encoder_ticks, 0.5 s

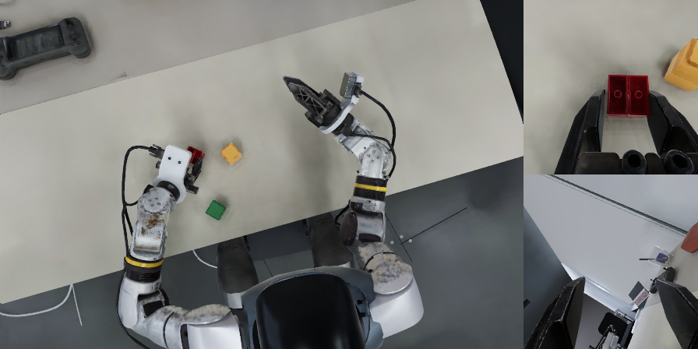R joints -36 -1 -31 16 58 53 37, 384 -65 182, 65 66 37, 50 0 -87, 61. L joints -18 47 -6 -18 -35 58 -19, 317 149 37, 61 -42 -67, -55 -84 2, 32. Camera 158 26 960, 10 -1 -99, -20 -98 -1
1638,2033,1693,2235,2713,2649,2474,61,1838,2580,1976,1838,1646,2711,1833,32

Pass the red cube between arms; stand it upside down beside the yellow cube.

1638,2033,1693,2235,2713,2649,2474,62,1842,2580,1979,1839,1648,2713,1835,62
